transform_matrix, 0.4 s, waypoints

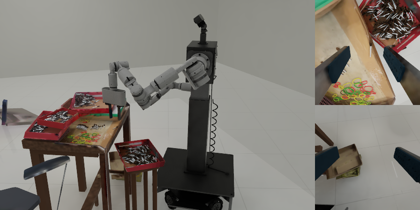R 522 -416 56, 74 1 -68, 2 -100 1, 94. L 488 398 283, 0 0 -100, -95 30 0, 57. Base. Camera -150 1957 970, 21 -91 -34, -97 -23 0
right matrix: 0.675 0.016 0.737 0.522 0.017 -1.000 0.006 -0.416 0.737 0.008 -0.676 0.056; gripper: 0.094
left matrix: -0.301 -0.954 -0.001 0.488 -0.954 0.301 0.000 0.398 0.001 0.001 -1.000 0.283; gripper: 0.057
base: 0.000 0.000 0.000

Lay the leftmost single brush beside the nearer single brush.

right matrix: 0.675 0.015 0.738 0.522 0.017 -1.000 0.005 -0.416 0.738 0.009 -0.675 0.056
left matrix: -0.311 -0.950 0.000 0.482 -0.950 0.311 -0.001 0.418 0.001 -0.001 -1.000 0.247; gripper: 0.026
